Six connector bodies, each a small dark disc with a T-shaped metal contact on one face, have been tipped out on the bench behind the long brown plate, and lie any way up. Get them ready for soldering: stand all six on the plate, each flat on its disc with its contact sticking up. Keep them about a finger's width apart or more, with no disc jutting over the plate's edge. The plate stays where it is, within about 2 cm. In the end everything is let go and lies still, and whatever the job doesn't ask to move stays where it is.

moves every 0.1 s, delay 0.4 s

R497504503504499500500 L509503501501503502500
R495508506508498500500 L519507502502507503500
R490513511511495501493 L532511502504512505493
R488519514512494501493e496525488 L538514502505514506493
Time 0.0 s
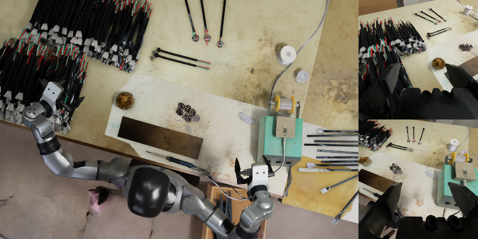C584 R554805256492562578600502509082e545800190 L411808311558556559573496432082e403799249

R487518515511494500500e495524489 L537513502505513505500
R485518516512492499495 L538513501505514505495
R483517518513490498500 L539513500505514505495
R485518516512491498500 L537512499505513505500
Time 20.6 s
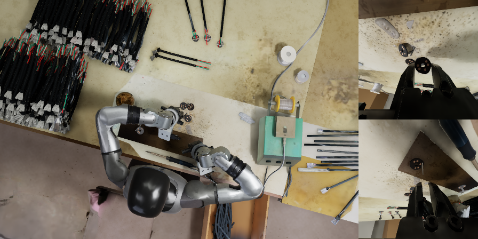C584 R509853267470590531408481466012e556807231 L496856297527592527410515540028e439804287

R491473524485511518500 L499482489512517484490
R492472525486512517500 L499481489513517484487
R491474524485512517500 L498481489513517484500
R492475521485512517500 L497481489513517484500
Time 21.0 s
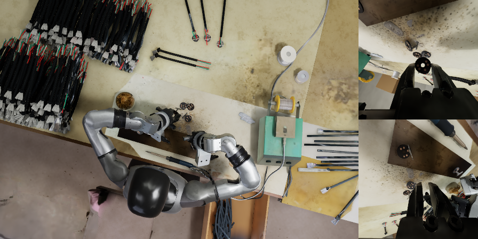C584 R506847273458589520410462481012e555807237 L495852295547583531420524555027e429804284

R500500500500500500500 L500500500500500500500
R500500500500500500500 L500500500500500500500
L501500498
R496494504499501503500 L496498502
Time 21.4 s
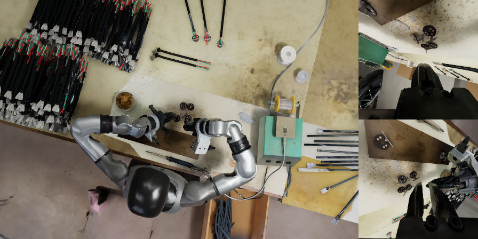C584 R502838281443582511418443502012e552807245 L493846293567567531436530571000e418806278

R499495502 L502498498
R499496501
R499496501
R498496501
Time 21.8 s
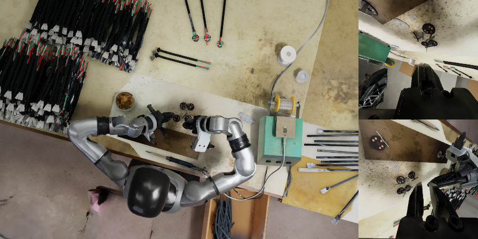C584 R501838282441580509420440507012e551807247 L492845293571564531440531574000e415806276

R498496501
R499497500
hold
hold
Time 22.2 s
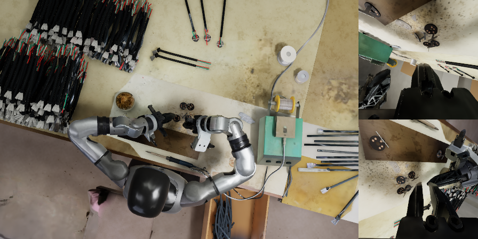C584 R502838282440580509421440508012e551807247 L493845293571563530441531575000e415806276

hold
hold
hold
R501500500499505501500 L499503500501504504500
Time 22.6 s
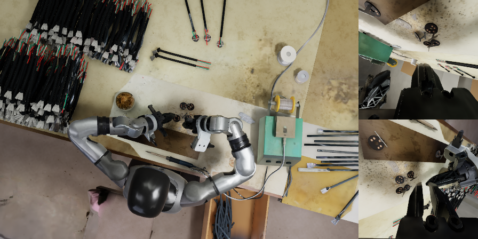C584 R501837282440579509421439507012e551807246 L493845293572563530441531575000e416806276

R502500500497510502500 L499505500501507507500
R504501500495516504500 L497509503502512512500
R506502499493520505500 L496513503502515516500
R507502499492521506500 L494517504503516518514
R506501498493519506500 L494516504502514516506
R504502498494514505500 L494512505502510512500
R505502498495513504500 L496510504502509511506
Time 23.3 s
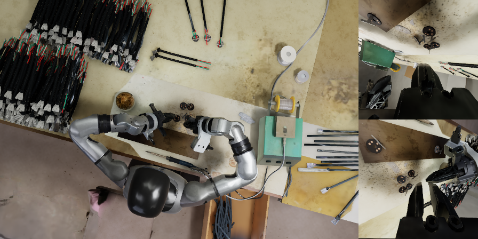C584 R502836283439578514424438517012e552806244 L493846292570567525446526580000e417805277

R505502499494514504500 L499509503502510511510
R506503499494515504500 L500508503502510511506
R506503498493517505500 L499507504503511513500
R507503498492520505500 L500506503504514515500
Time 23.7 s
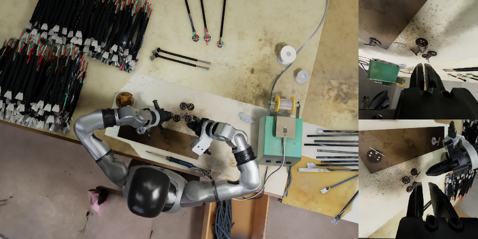C584 R505836282439576523435435540012e555805235 L491851293559579515459514590005e422803280

R505503498492519505500 L499505504503513515500
R503504499493517505500 L498504505503510513500
R502505499495510503500 L498502505502505508500
R502505499497505502500 L498500504502502504500
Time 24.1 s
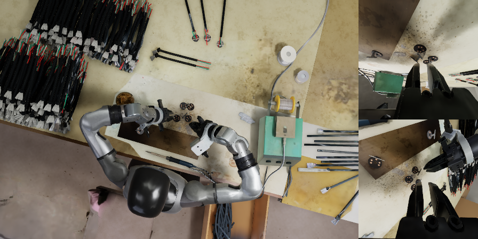C584 R506835282440575529445435553012e555803231 L491854294551585509469508595012e427802283

R501504500 L499499503
R501504499 L500498502
R501504499 L500498502
R501504499 L500498502
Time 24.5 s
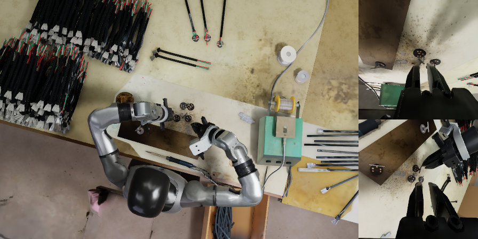C584 R508835282443574536460437567012e555801226 L492855294539592505483502599012e435799285

R502503500 L500498502
R501502500
hold
hold
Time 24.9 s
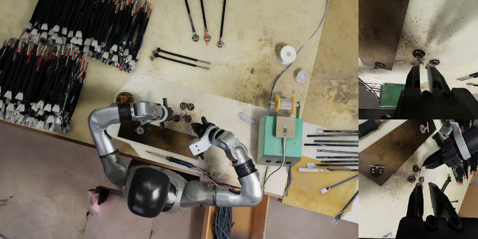C584 R507836282443574536461437567012e555801226 L491855294538592505483501599012e435799285

hold
L505508500
L510515500501499499500
L511517501
L508515502
L506511502
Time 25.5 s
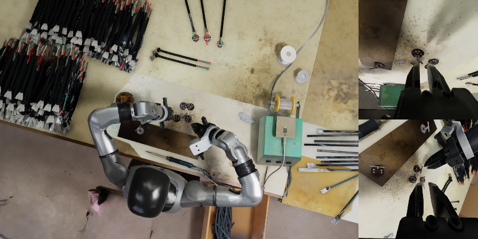C584 R508836282443574535461438568012e555802226 L491855294538592506483501599012e435799285

L504509502
L503505501
L502504500
L502502500500500499488
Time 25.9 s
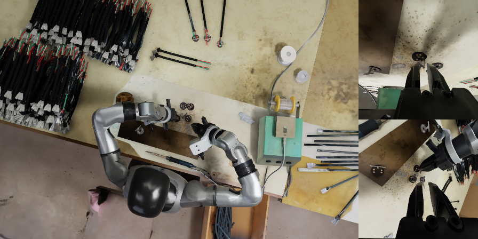C584 R508836282443574536461438568012e555802226 L494860294538592506483501599012e438802286

L501502500499500499488
hold
hold
hold
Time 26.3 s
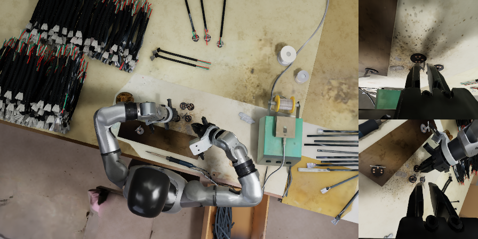C584 R508836282443574536461438568012e555802226 L495862295538592507483500598012e438803287

hold
R500502503499500497500 L499497499
R499504506498499494500 L498492499
R498510514497498488500 L493483496
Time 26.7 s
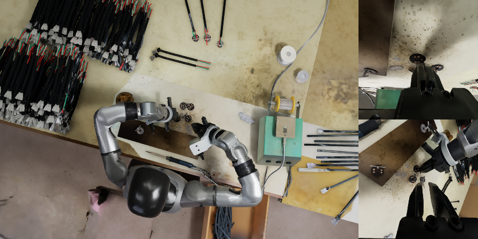C584 R508836282443574536461438568012e555802226 L496862295539592507482500598001e438803287

R498514521495498483500 L491475492
R499519528494498478500 L483476484500502500500
R501521532494499476500 L476480477499504501500
R502523533495499476500 L470489473499505501500
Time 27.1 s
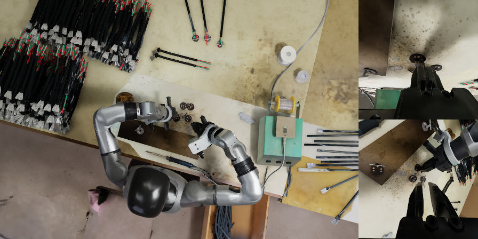C584 R507837283446577534458440568012e555802229 L495861295539592507482500598001e437802286

R503521531496500478500 L472495473499505501500
R504515524497500484500 L479499477499504501500
R504512520498500486500 L483501481499504501500
R503510517498500487500 L485503484500504501500
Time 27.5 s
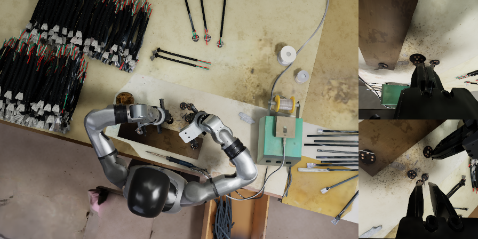C584 R505843290461589525443455569012e552804244 L489854292539592507482500598001e432798283

R500508515499498487500 L486503486500503501500
R501505512499499489500 L489504488500503501500
R501502509500499492500 L492503492
R501501508500499492500 L494504494
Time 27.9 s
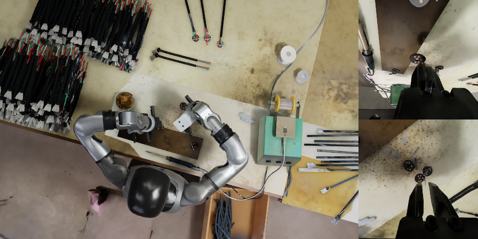C584 R506851299482597519434474570012e544805256 L479853285538592505486500599001e422798278

R500501507500498490500 L495504495499502500500
R499501506499497489500e483488509 L495505494
R501501506499498489500e483487508 L495505495500502500500
R501501504499498492500 L496504496
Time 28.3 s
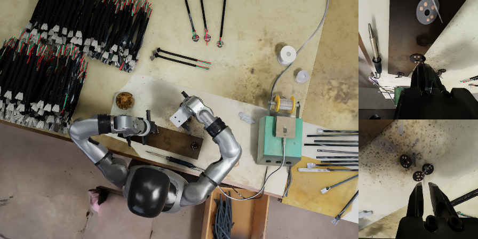C584 R506855302492598516431483570012e539806261 L476854282538592505488500599001e419798276

R501503502498499494500 L498504497
R500500502499498493500 L500504498499502500500
R499497502500498495500 L500503498
R500495502501499497500 L500502499
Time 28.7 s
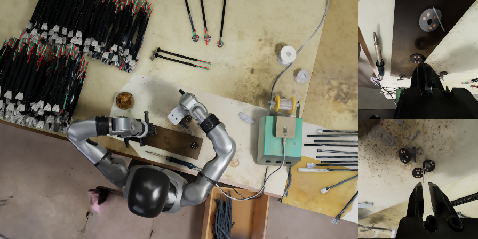C584 R507856304504599515428492568012e534803264 L474855280538593504489500599001e417799275

R500495502e496492500
R499495503e496492500
R499496502 L500501499
R499498501 L500501499
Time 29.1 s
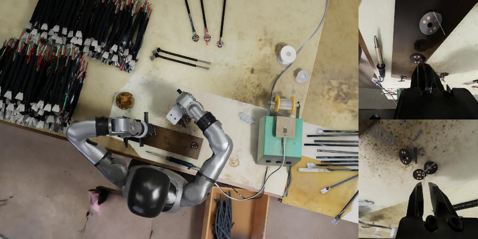C584 R507858304509599511426499568012e531804265 L473856280538593504491500600001e416800275

R498498500
R498498500
hold
hold
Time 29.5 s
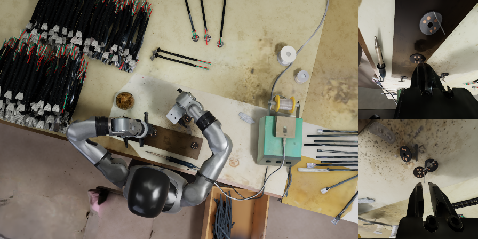C584 R507857305511599512426500568012e530802265 L473856280538593503491500600001e416800275

hold
hold
R500508500 L500506500
R501516500500499499500 L500512500
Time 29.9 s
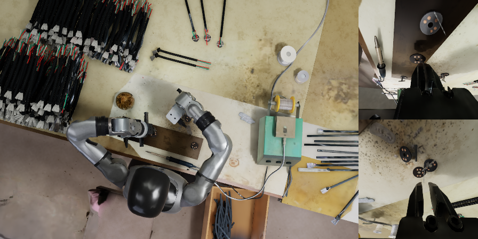C584 R507857305511599512426500567012e530802265 L473856280538592503491501600001e416800275

R502519500 L500512501
R504518501 L500508501
R504514502 L500504502
R503511502 L501503501
R503507502 L500502501
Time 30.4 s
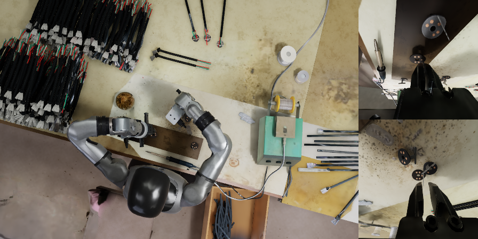C584 R506859304510599512425499567012e530803266 L473859279538593501491502600001e416801275

R503505501
R503504500500501500488 L500500501501500500514
R503503500500501500488e499497500 L500500500501500500513
R502502500e499497500 L500500500500500500509
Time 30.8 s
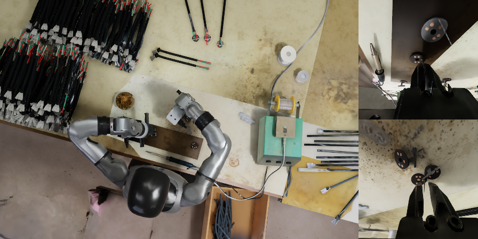C584 R507863305511599512425500566012e530805266 L473861279538593502491502600001e417802276

R502502499
R502502499
R501502499
R504497500 L499496500
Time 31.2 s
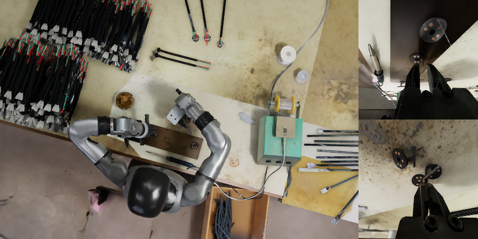C584 R507864305511599513425499566001e529805266 L473861279538593503491501600012e417802276

R507493501 L498493500
R510484499500498500500 L496486501498495500500
R511476497500496500500 L496481500494491499500
R505475488501491500500 L495480501490485497500
R496480478500487500500 L495483501488482496500
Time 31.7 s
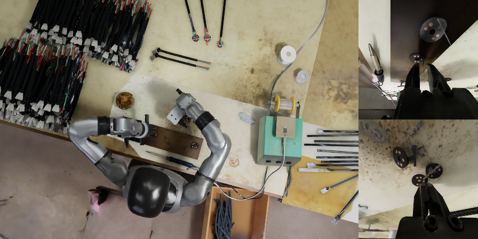C584 R508864305511599513425499567001e530804266 L473860280538593503491501600013e416802276

R487488469500482501500 L495488502487481496500
R482493464499480501500 L496491503488482497500
R484496472500484501500 L497495502491487498500
R485496472500484500500 L497495503491487498500
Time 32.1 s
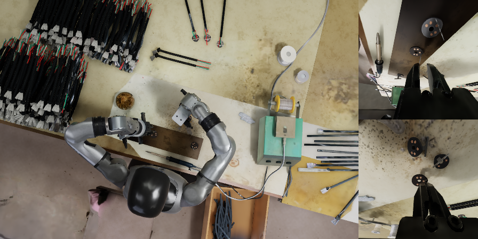C584 R512857303510599513422500563001e533800263 L471855280539592501479508597013e414800273

R484496469500483500500 L496495504491486498500
R485496471500484500500 L496495504491487497500
R485498470500483501500 L496494503491486497500
R485499471501483501500 L497494503491486497500
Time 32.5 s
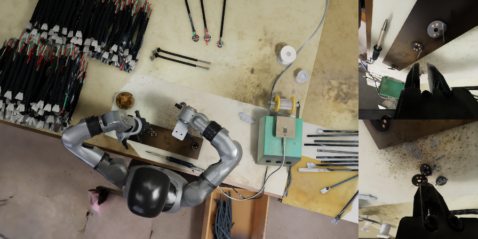C584 R508855291507599513411500546001e538797259 L470852281542591499460520590013e412800270

R487500473501485501500 L497495502491487498500
R489502478501486500500 L498495502491488497500
R491503482500487500500 L498495502492489497500
R493503485500488500499 L498495502493490497500
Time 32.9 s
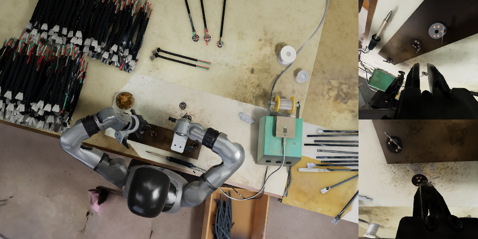C584 R504855282504599513405500530001e539795257 L468851283545589498449528581013e411800268

R494503488500489500499 L499496501494492498500
R495502491501492500499 L500497501496494499500
R496503494501493500499 L500497501495494498500
R497504494500493500499 L500496501494492498500
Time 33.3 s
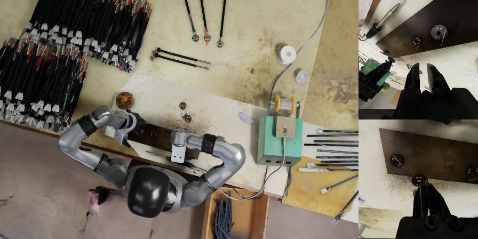C584 R499855273501599513401499512001e540794256 L467849284548588496437538568013e409800267

R497505495500492500499 L500496502493490497500
R497507493499491500499 L500496501493490497500
R498507495499492500499 L500496501493488497500
R500507497499493500499 L501497500492487497500
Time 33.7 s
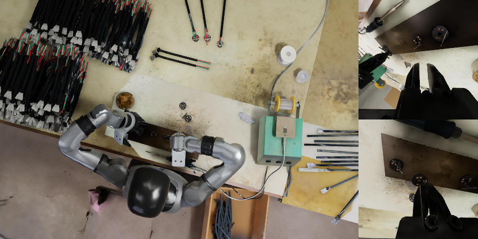C584 R498856270499599514400499503001e540794256 L466849284549587496432542560013e409801266

R500505498499495500499 L502497500494491497500
R500503499 L503498498496497498500
L502498498
L501499499
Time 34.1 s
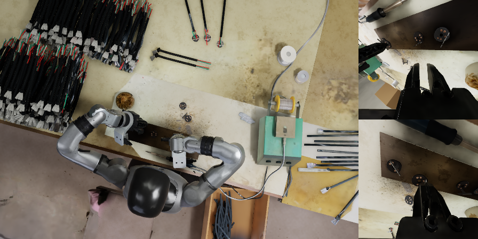C584 R497858269497599513400498494001e539795257 L465848285552586496425547547013e408801264

L501499499
L501499499
L501499498
L501499498
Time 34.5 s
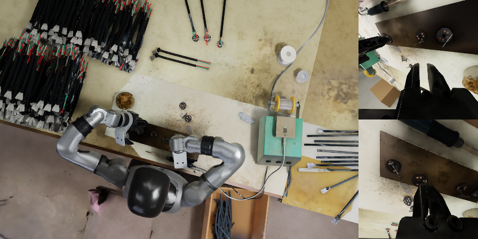C584 R497858269497599513400498491001e540795257 L466848285553585496424550541013e407801264

hold
hold
hold
R499505500
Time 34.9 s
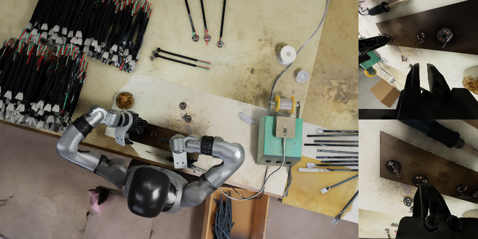C584 R497858269497599513400498491001e539796257 L466847285554584496424550541013e407801264

R499510500
R499510501
R500508501
R500505501
R500503500
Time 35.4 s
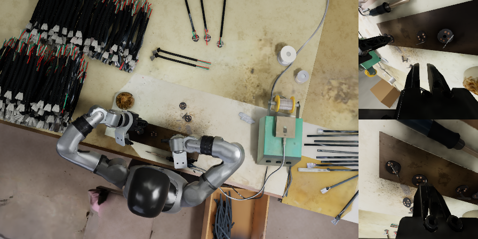C584 R497860268497599512400498490001e539796257 L466847285554584495424551541013e407801264

hold
R500501500
R500501499500500500514
R500501499500500500512
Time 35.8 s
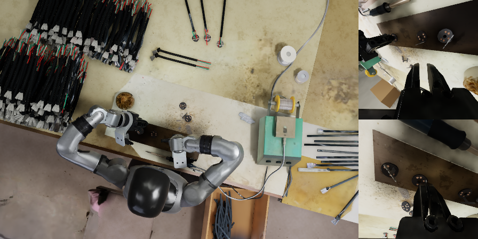C584 R497862269497599512400498491001e539798258 L466847285554584495424551541013e407801264

R500500499500500500508
hold
hold
hold
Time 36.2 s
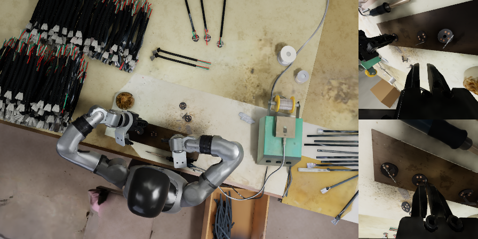C584 R497863269497599512400498491008e539798258 L466847285554584495424551541013e407801264

R500496500
R500493500
R501485506502501500500
R502480510503501500500
R504481523506501500505
R505485534509501500505
R504490527507501500500e502504500
